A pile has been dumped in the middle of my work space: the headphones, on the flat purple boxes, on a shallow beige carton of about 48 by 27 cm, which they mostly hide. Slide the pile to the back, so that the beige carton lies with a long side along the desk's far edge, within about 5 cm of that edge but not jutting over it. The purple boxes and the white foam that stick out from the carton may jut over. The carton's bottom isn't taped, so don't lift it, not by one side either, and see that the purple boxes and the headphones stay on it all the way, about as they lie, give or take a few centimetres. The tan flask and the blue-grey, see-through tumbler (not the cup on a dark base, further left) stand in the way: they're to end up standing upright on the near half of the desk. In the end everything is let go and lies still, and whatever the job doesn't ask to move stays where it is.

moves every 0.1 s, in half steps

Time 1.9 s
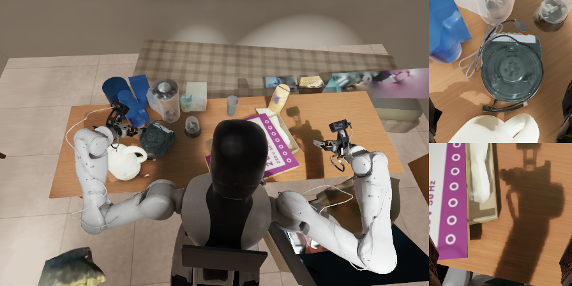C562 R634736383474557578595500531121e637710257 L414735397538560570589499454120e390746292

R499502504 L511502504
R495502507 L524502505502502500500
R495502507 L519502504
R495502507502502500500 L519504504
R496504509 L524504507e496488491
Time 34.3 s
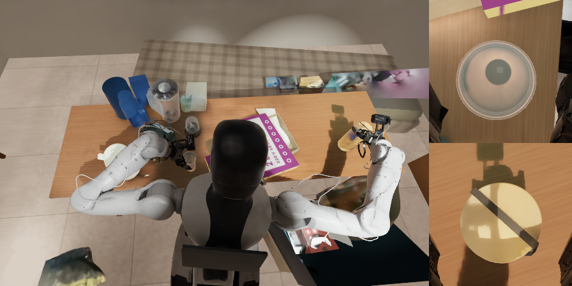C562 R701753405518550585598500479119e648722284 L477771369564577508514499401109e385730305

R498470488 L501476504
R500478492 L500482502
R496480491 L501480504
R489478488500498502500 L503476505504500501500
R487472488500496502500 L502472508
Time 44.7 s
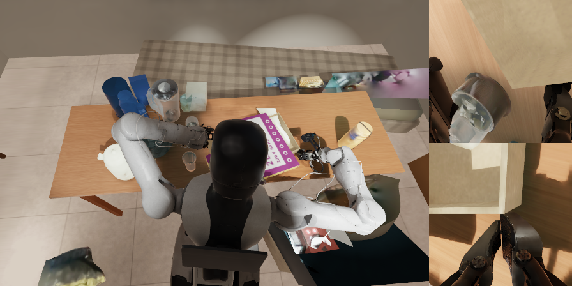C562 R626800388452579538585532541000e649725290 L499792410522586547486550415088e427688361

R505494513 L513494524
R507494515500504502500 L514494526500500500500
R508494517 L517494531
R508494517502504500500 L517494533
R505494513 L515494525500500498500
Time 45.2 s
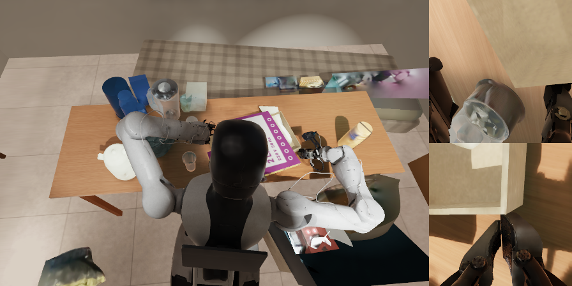C562 R627800390453579539586533538000e649726291 L501792415521586546485550414088e430688363

R505492513 L515494525
R508492517502504502500 L516494529
R508492519 L517494531
R508494517502504500500 L517494531
R505492513 L515494523
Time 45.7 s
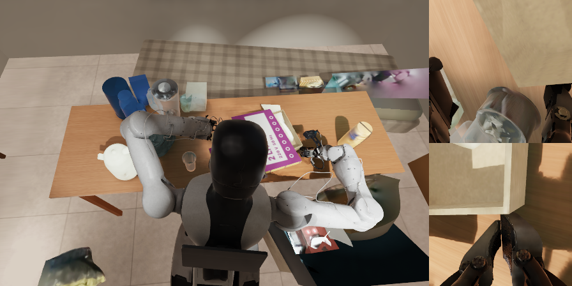C562 R629800393454579541588532536000e649727293 L503792422521586546485549414088e433690365

R505492513502502502500 L515494523
R508494517502504502500 L515494525
R508494519 L517494531
R506492519502504500500 L517494531
R505492513 L515494521
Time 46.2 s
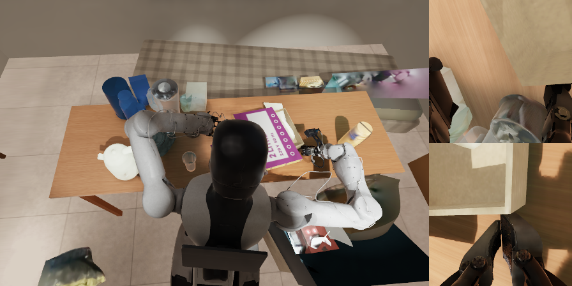C562 R631800396455579542589532533000e649728294 L505792428521586546485549414088e436691367

R505492513 L515494521
R505492515502502502500 L515494525
R506492519502504502500 L519494531504498497500
R506492519 L519494531
R503492514 L515494521
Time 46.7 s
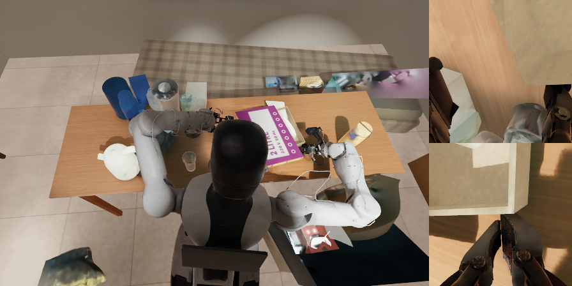C562 R633800398456579543589533531000e649729296 L508792434521586547486550415088e440693369

R503492514502502500500 L515494521
R506492517502504500500 L515494525503500495500
R506492519 L518492529
R506492519502504502500 L518494529
R503492514 L514494520
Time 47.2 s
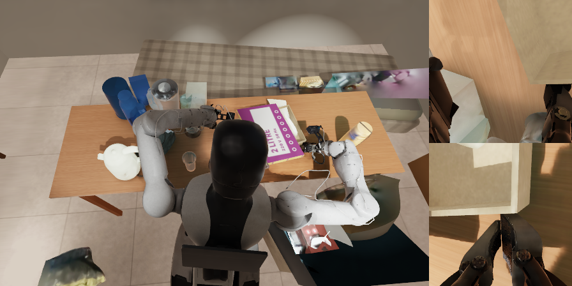C562 R634800401458579544590532529000e649730298 L510791440521585548487551415088e442695370

R503492514 L514494518504500497500
R503492516502502502500 L514494520
R504492518 L515494523503500495500
R503492516502502500500 L515494521
R503492514 L514494520
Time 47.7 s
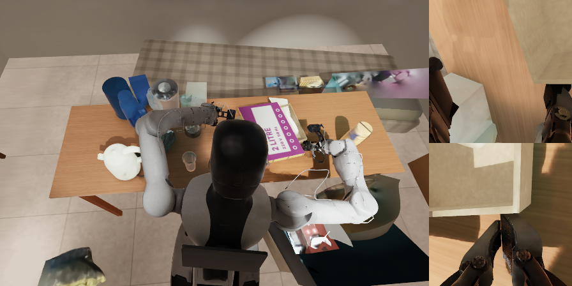C562 R636800403459579545591532527000e649731300 L511791445522584549488553416088e445697371

R503492514502502502500 L514494518504500497500
R503494514 L513492516
R502494512 L513494512
R500492510502502500500 L513494512501500496500
R500492510 L513494512
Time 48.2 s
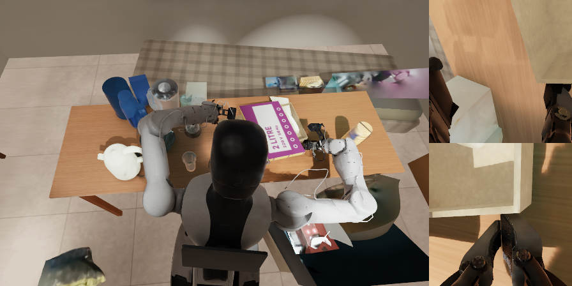C562 R637800405459579546591532525000e649732301 L513791448523583551489554417088e446698372

R500492510 L512494510504500497500
R500492510 L512494510
R500492510 L512494510
R500492510502502502500 L512496510
R500492510 L512494510501500496500
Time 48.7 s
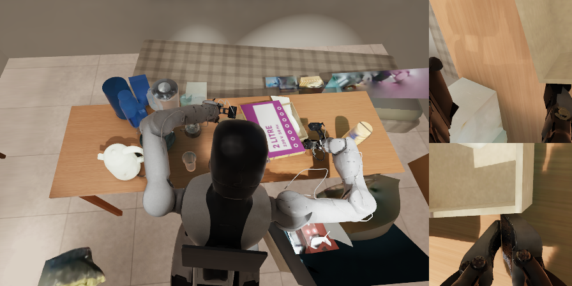C562 R637800406460579546591532524000e648732302 L514791451523582552490555417088e448699372

R500492510 L509494506
R500494510 L510494508
R500494510 L510494510
R500492510 L512494510504500497500
R500492508 L512496508
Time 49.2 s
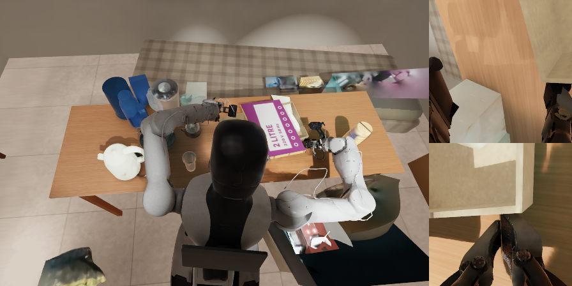C562 R638800407460579547592533524000e648733303 L514790453524581553491556418088e449700373

R499492506 L511496504
R497492507 L508496500
R497492505 L508496498
R497492505 L508496498
R499494504 L508496498
R499494504 L506496499
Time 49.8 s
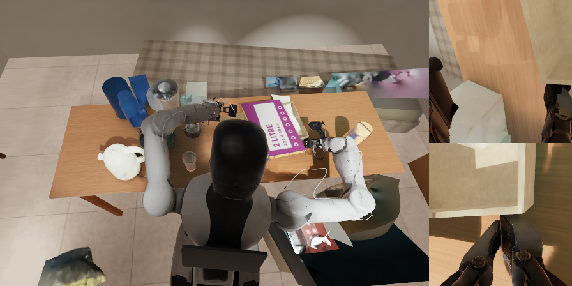C562 R638800408460579547591532524000e648733303 L515790454524581553491557418088e449700373

R498496502 L506496499
L506498499
L504498499
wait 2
L500498498
L497498495
L495496487501496496506
R500500500500496500500 L494496479501494496506
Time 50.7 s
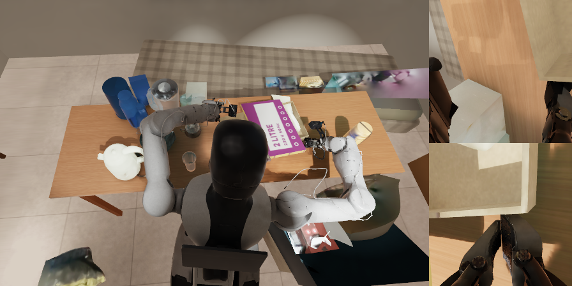C562 R638799408460578547591533524000e648733303 L515789453525580554493558419089e448700372

R500500500500494500500 L498496472501492494514
R502500500500494500500 L500496469501492494511
L504498479499494496509
R502502502500496498500 L505500493500496498500
R503502505 L506502511502496498500
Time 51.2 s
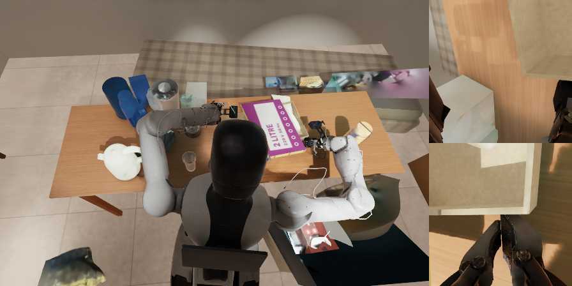C562 R638799408458578546590532528000e648733304 L516788449526578557500559419105e445698372

R504502509498500500500 L508502521
R504502509498502500500 L508502527502496498500
R503500505 L503502522
R505500505500502500500 L501502524502496498500
R508502507500504500500 L500502529504496497500
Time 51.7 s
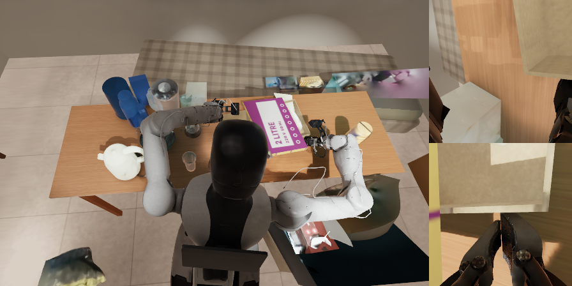C562 R638799410458578546591533527000e648734306 L519787453527577558503560420106e448700373

R506504511 L501502533505496497500
R506502511500504498500 L499502533504496499500
R506502507 L497504523
R506502507500502500500 L497502523504496499500
R506502509500504500500 L498502529505496497500
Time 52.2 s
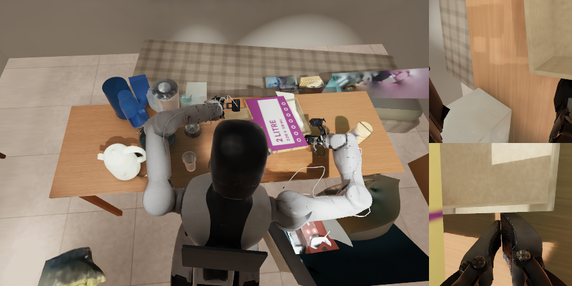C562 R639799412460578548591533524000e647734307 L520787459528574561506562422106e451703374

R506502511 L499502533505496497500
R506502511500504498500 L499502533505494497500
R505502505 L496504521
R506502507498502500500 L496504521504496499500e518500500
R506502509498502500500 L497502527504496497500e521502502
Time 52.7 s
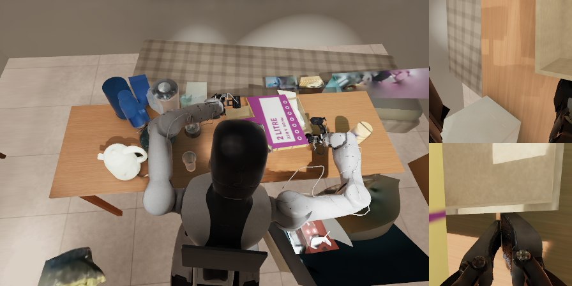C562 R640799415461578549592533521000e647735309 L522786466529570565512565425106e454706374

R505502513500504500500 L499500533506496499500
R504502511 L497500533505496497500
R505502513500504498500 L498504531505496497500
R505502513 L498504531507496496500
R505502513500504500500 L500504531507496496500
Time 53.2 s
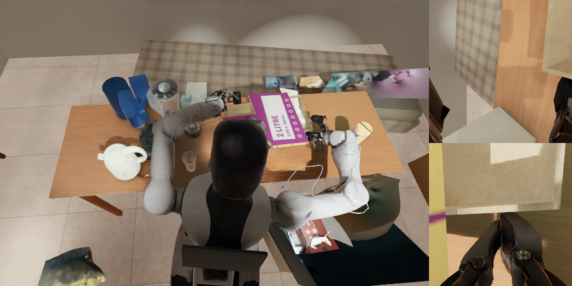C562 R641799418463578550593532517000e646736312 L524785474530565570516568429106e458710375

R504502511 L500504529505496497500e525512501
R504502511498504500500 L499502527505496497500e526510499
R504502511 L497502527506498499500
R504502511 L497502525506496499500
R504502509500502498500 L496504521506496499500
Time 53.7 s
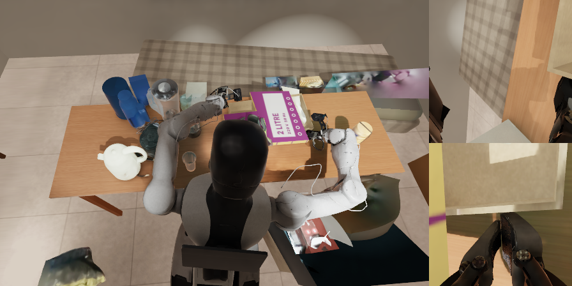C562 R642799421464578551593533515000e645737314 L525785480531560574521571433106e463713375

R504502509 L496506519
R503502505 L495506513502498500500
R503504505 L495506513504498499500
R503504505500500500500 L497506513e518506498
R503504505 L497506513502498500500e522504497
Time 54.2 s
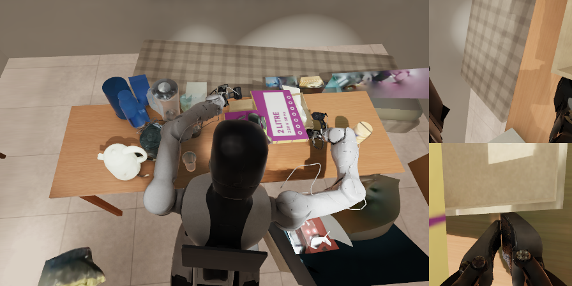C562 R643799423465578552594533514000e645737316 L526785483532557575524572435106e466716375

R501502506500502500500 L497504513504498501500
R501502504 L495504513
R501502504 L494504511502498500500
R501502504 L494504511
R501502506 L496506511502498500500
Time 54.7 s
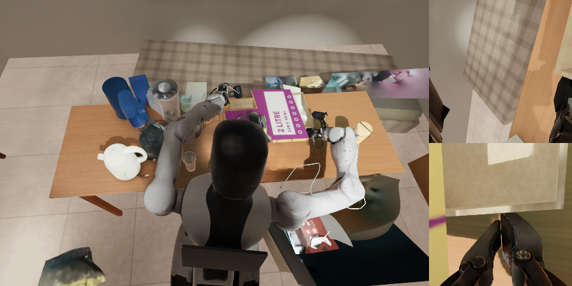C562 R643799424466578553594533512000e645737317 L527784486532555577525573437106e469718375

R503504504498500498500 L496504511
R503504504 L495506507502498500500
R501504504 L496506509
R501504504 L496506509502498500500e518506496
R503502504500502500500 L496506509e518506496
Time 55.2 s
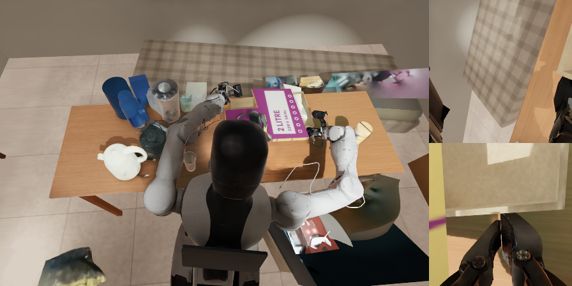C562 R644799426466578552594532512000e644738318 L527784488533553578528574439106e471720374

R503502504 L498504509505500503500
L495504507
L495506503
R500504500 L494506501
R500504498 L494506501
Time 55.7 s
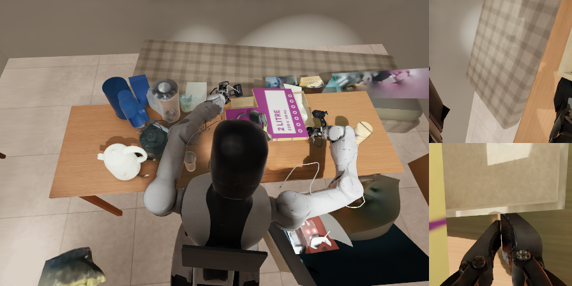C562 R644799426467578553594533511000e644738319 L528784489533551579528575440106e473721374

R500504498 L492506502
L492506502
L494506501
L494504501
L496504501
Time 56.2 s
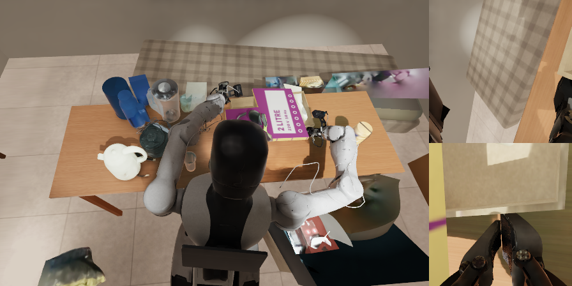C562 R644799426467578553594533511000e644738319 L528784489533551579528575440106e473722374

L496502501
hold
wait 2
R507492494 L496500499
R514484491 L495500497
R520476490 L494498493
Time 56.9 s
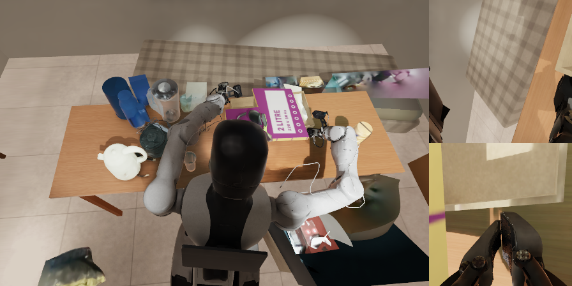C562 R645798425466579552594533512000e644737318 L527785489532552579527575440106e472721374

R521468494504502499500 L498496492504500499500
R523468495506502501500 L498496492
R521468494 L500498490504500497500
R517476494 L499496494
R512472500508504500500 L503498495
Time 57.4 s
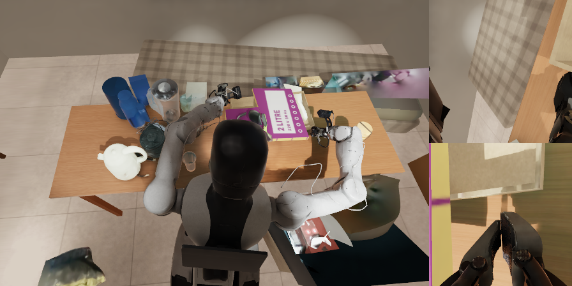C562 R648793424466577554594533512000e645736316 L526785487532549581528576442106e470718374

R509466502514504499500 L505496497504500499500e510490498
R510466500514504499500 L507496496e512488498
R510472500510504500500 L507498494
R509470502512504500500 L508496500
R507468503514504499500 L511498506
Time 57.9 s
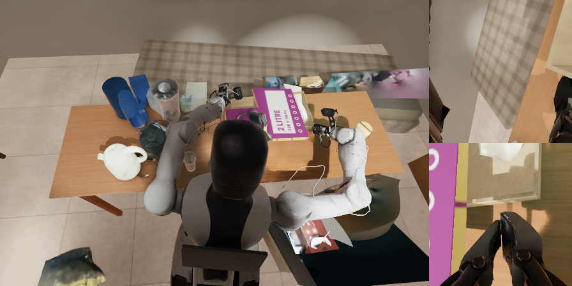C562 R649785425468569564594531514000e647734310 L528784486532548582528577443106e472717374

R507468503516504497500 L512498508
R505472503514504497500 L514500507
R504472501514504497500 L516498507
R507470503514506497500 L518498507
R507468503514506497500 L518498507
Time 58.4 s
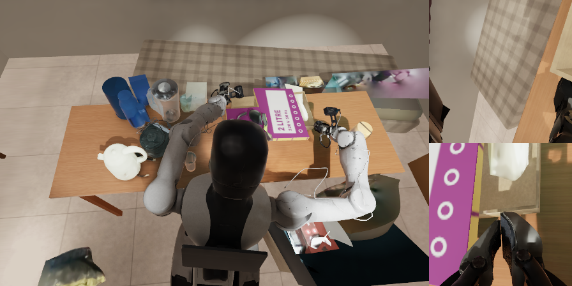C562 R649777426471561574595527515000e648732304 L529784489532548582528577443106e474721373

R507472503514504497500 L517498505
R506472501513506495540 L515498503
R506470501513506495540 L515498501
R505468503515506495540 L513500501
R507472503513506495540 L513500501
